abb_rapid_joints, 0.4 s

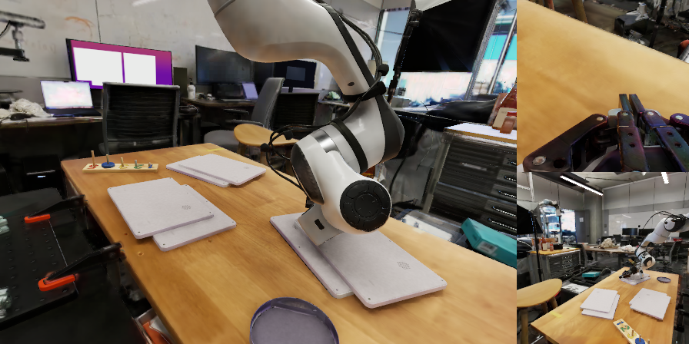R joints -32 56 -1 -91 93 123 37, 692 -236 26, 72 53 -45, 60 -80 0, 2. Camera 107 -541 333, 67 66 -34, 72 -69 8
MoveAbsJ [-32.0,56.2,-0.8,-90.7,92.6,122.5,37.3], vmax, fine, tool0;
g_MoveTo 2.0;

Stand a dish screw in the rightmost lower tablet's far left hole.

MoveAbsJ [-32.4,56.6,-0.6,-90.5,92.8,122.0,36.9], vmax, fine, tool0;
g_MoveTo 0.1;
